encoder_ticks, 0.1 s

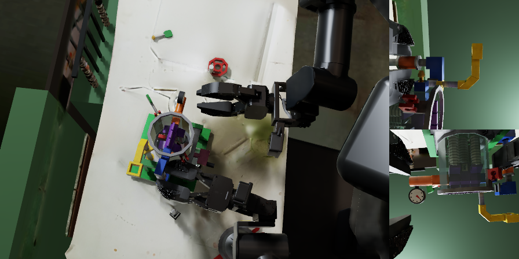R joints 133 -124 -74 -144 -6 79 -67, 387 -148 196, 98 20 -2, 3 -5 100, 62. L joints 157 145 97 -103 22 -20 72, 419 42 147, 100 -6 1, -6 -100 1, 20. Camera 304 198 1105, 8 -29 -96, -97 -26 0
3559,633,1211,413,1980,2942,1283,62,3840,3695,3153,871,2294,1826,2868,20

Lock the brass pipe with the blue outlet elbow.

3559,633,1211,413,1980,2942,1283,63,3843,3699,3152,883,2292,1817,2868,6
